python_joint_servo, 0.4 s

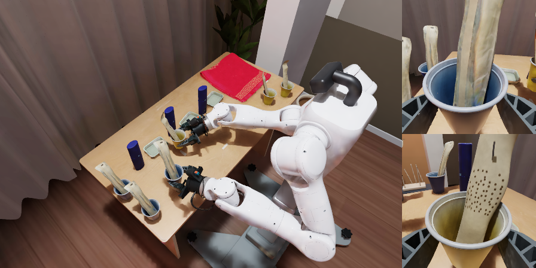R joints -64 -97 59 -63 -4 14 34, 514 209 94, 43 84 -34, 89 -45 1, 58. L joints 131 -80 -116 -130 -24 24 -2, 364 374 147, 92 16 -35, 18 -98 0, 62. Camera -68 697 1082, 41 -47 -78, -75 -66 0
right.servo_j([-1.120, -1.687, 1.023, -1.094, -0.063, 0.249, 0.590])
right.gripper.move(0.058)
left.servo_j([2.293, -1.394, -2.028, -2.268, -0.411, 0.421, -0.037])
left.gripper.move(0.062)

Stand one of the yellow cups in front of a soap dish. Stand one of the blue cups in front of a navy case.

right.servo_j([-1.068, -1.850, 0.997, -0.831, -0.095, 0.138, 0.435])
right.gripper.move(0.047)
left.servo_j([2.295, -1.368, -2.043, -2.253, -0.425, 0.415, -0.075])
left.gripper.move(0.048)
